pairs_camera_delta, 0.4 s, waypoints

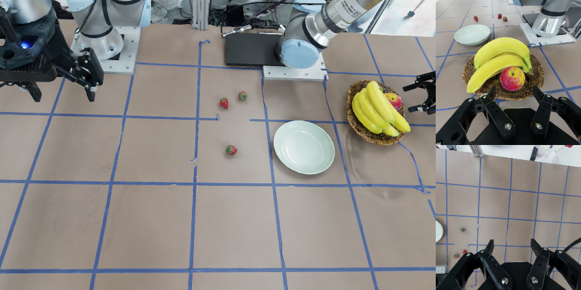R -278 -85 517, -11 54 84, -99 3 -15, 88. L 647 -156 970, -75 24 62, 13 -86 50, 87. Camera 802, 6 -49 -87

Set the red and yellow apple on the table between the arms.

L: position x=-41 y=+12 z=+33 rotation rx=+0.5 ry=-1.7 rz=+4.2
